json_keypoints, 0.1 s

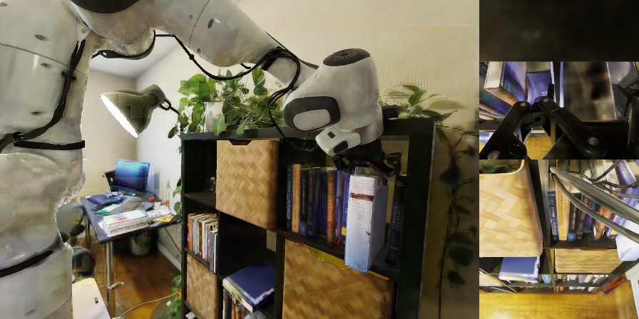R 632 -349 568, 70 -2 -71, -3 -100 -1, 70. Camera 16 -450 653, 72 69 -7, 69 -73 2
{"arm": {"points": [547.1, -346.4, 653.4, 633.1, -303.7, 568.6, 630.1, -393.6, 567.9]}}

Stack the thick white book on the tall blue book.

{"arm": {"points": [545.9, -345.6, 654.2, 631.3, -323.5, 569.0, 629.6, -373.7, 569.1]}}
